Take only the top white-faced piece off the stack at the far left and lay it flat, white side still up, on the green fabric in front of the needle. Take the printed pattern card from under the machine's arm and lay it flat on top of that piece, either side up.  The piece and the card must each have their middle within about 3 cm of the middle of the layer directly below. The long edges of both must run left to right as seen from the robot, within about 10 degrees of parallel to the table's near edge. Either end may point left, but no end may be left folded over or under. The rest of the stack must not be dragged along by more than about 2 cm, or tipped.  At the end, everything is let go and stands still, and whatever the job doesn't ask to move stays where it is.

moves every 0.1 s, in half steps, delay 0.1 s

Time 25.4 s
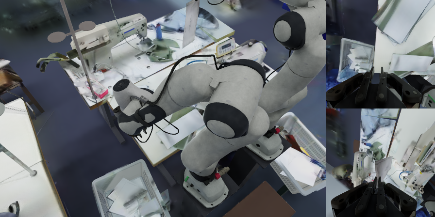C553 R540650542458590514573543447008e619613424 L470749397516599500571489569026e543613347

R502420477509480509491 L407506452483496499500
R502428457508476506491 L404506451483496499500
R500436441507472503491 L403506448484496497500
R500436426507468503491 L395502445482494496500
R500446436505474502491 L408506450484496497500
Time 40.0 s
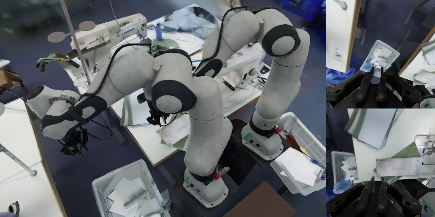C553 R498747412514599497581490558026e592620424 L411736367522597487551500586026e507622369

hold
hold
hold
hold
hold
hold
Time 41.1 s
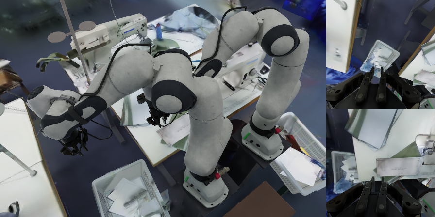C553 R498748412515599497580490558026e592620424 L411736367522597487551500586026e507622369

hold
hold
hold
hold
hold
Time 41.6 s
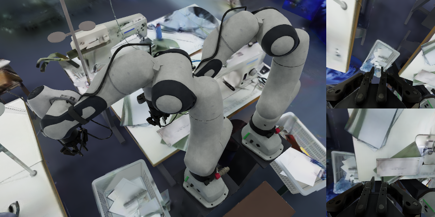C553 R498748412515599497580490558026e592620424 L411736367522597487551500586026e507622369

done
